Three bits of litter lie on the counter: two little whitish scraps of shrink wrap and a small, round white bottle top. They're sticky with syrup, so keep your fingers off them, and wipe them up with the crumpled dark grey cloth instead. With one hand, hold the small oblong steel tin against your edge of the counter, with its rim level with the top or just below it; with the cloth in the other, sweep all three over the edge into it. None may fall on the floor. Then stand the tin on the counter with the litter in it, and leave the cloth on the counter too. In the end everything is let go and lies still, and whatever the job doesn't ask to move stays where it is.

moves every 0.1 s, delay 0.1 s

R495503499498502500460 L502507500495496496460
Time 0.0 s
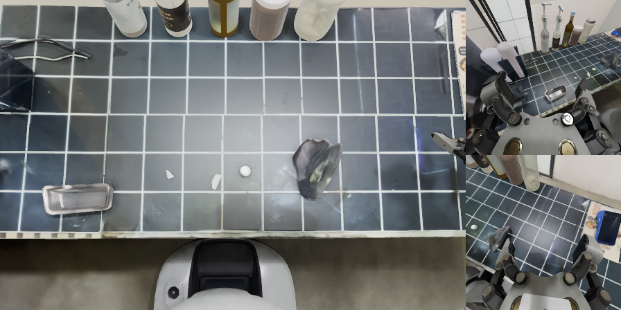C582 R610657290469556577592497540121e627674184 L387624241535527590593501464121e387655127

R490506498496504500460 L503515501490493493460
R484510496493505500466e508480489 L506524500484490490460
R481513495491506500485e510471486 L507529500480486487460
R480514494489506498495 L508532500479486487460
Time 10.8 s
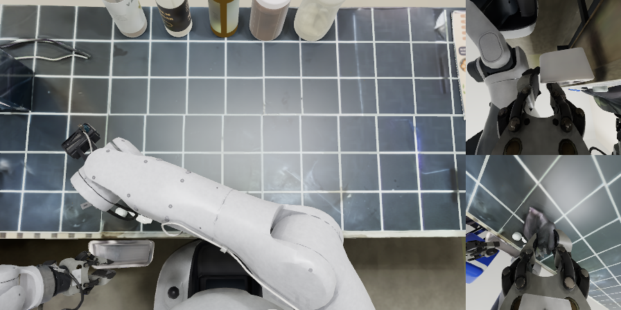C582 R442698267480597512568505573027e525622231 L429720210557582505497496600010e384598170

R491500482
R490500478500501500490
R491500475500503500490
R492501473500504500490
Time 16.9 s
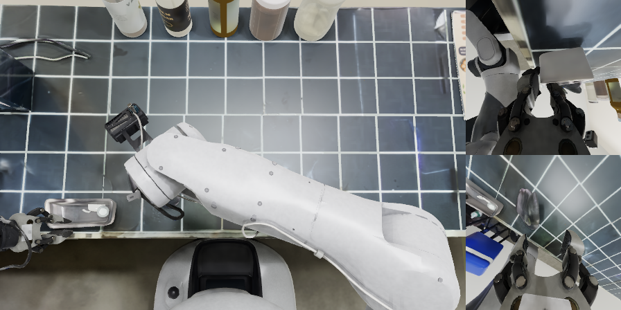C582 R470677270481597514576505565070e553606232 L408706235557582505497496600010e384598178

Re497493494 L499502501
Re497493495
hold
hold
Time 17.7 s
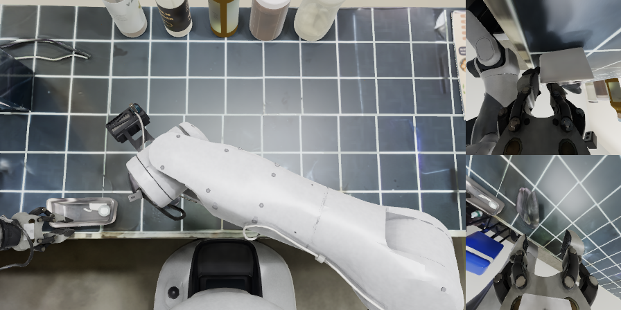C582 R470676270481597514576505565070e553604230 L408707236558582505497496600010e384598179

hold
L500500500500500500514
L500500500500500500512
L500500500501500500510
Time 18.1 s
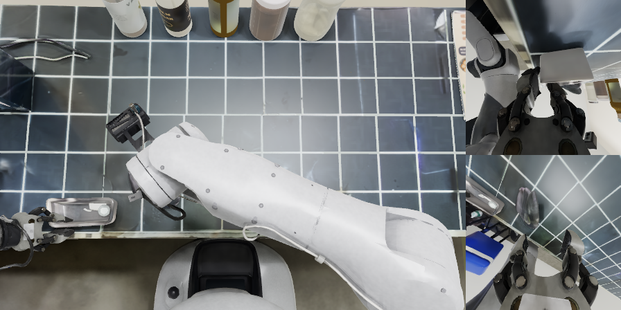C582 R471676270481597514576505565070e553604230 L408707236557582505497496600016e384598179

hold
hold
hold
hold
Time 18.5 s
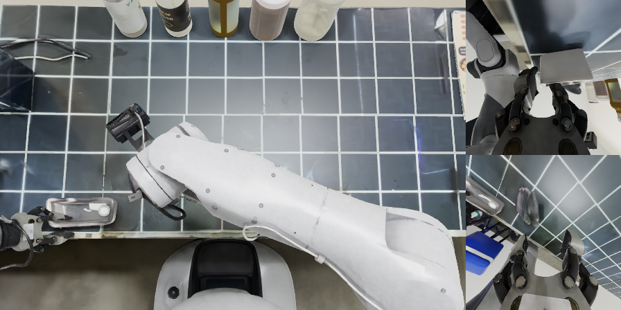C582 R471676270481597514576505565070e553604230 L408707236557582505497495600021e385598179

L500492500
L498485500
L493475501
L489468501
L485469503
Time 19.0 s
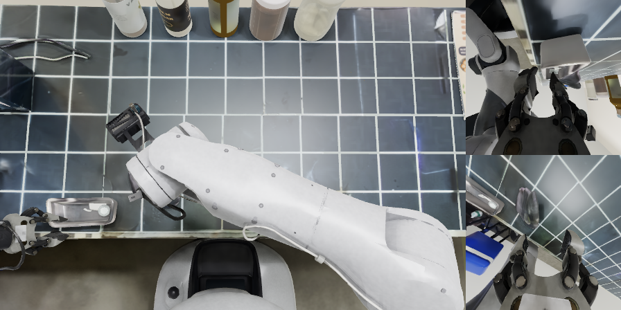C582 R471676270481597514576505565070e553604230 L407700235558581505497496600022e388594177

L484473503e516485501
L486480502e515487506
L488487500
L494494499
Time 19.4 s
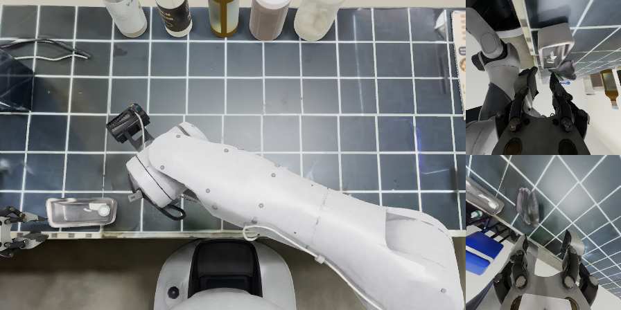C582 R471676270481597514576505565070e553604230 L401690236557582506497495600022e393589177

L497498500
hold
hold
hold
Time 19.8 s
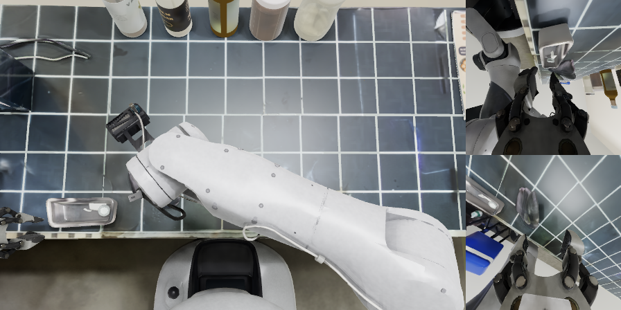C582 R471676270481597514576505565070e553604230 L400689236557582505497495600022e394589177

hold
hold
hold
hold
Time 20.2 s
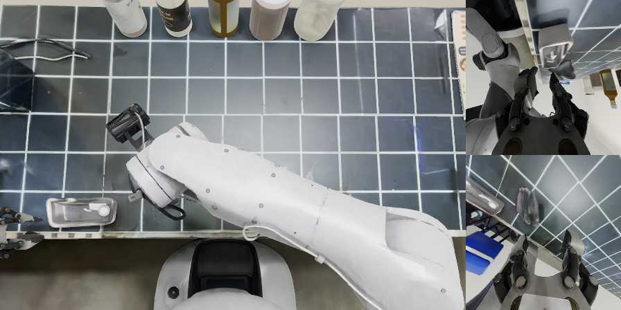C582 R471676270481597514576505565070e553604230 L400689236557582506497495600022e394589177

hold
hold
hold
hold
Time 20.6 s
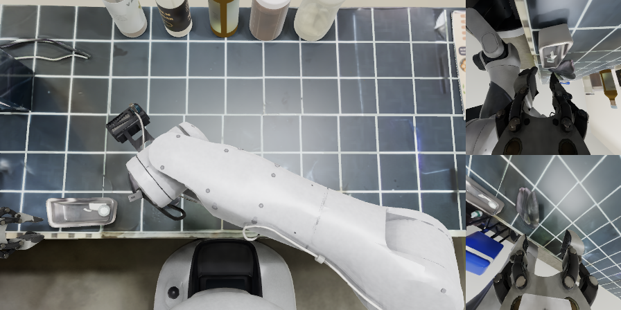C582 R471676270481597514576505565070e553604230 L400689236557582506497495600022e394589177

hold
hold
hold
hold
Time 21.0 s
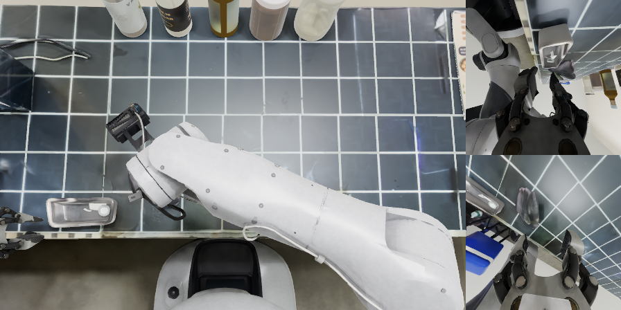C582 R471676270481597514576505565070e553604230 L400689236557582506497495600022e394589177

done
